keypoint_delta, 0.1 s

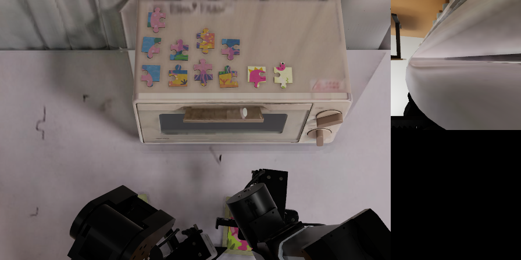R 125 1082 314, 6 87 50, -99 0 13, 21. L 44 1100 257, 82 37 43, -46 -1 89, 0. Camera 1112, 0 91 41, 100 0 0

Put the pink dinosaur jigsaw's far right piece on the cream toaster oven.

R502509496496502499505502497 L498503499498506499498506499
